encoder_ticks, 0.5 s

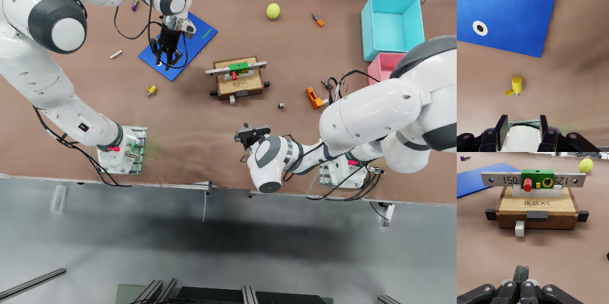R joints 99 10 3 -141 -73 123 147, 74 -54 117, 77 20 -61, 25 -97 0, 1. L joints -33 13 1 -122 2 96 -11, 324 327 146, -48 38 -79, -44 -88 -16, 40. Camera -246 9 1035, 22 1 -98, 6 -100 0
3175,2160,2084,441,1221,3443,3715,1,1668,2200,2054,664,2066,3144,1924,40

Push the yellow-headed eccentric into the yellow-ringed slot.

3175,2160,2084,441,1221,3443,3715,0,1716,2326,2063,713,2053,3120,2044,40
